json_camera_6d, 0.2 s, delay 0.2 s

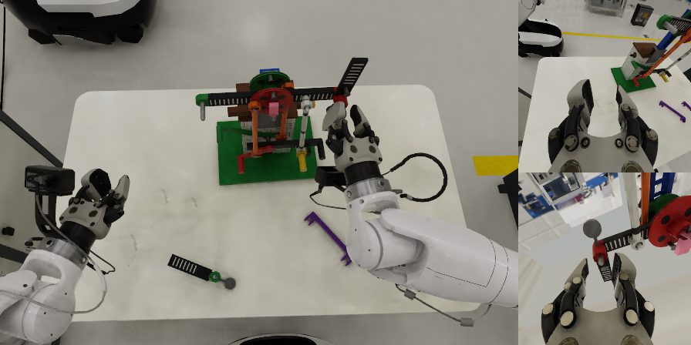R 153 -111 685, -17 -92 35, -92 2 -39, 39. L -261 13 690, 27 -74 62, 95 11 -28, 40. Camera 897, 0 -39 -92
{"right": {"position": [0.153, -0.111, 0.685], "rotation": [-0.354, 0.388, 0.851, -0.921, 0.016, -0.390], "gripper": 0.039}, "left": {"position": [-0.261, 0.013, 0.690], "rotation": [-0.139, -0.667, -0.732, 0.953, 0.110, -0.281], "gripper": 0.040}}

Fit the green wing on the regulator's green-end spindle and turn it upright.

{"right": {"position": [0.164, -0.081, 0.677], "rotation": [-0.500, 0.424, 0.755, -0.837, -0.011, -0.548], "gripper": 0.040}, "left": {"position": [-0.230, 0.018, 0.688], "rotation": [-0.294, -0.773, -0.562, 0.943, -0.138, -0.303], "gripper": 0.040}}
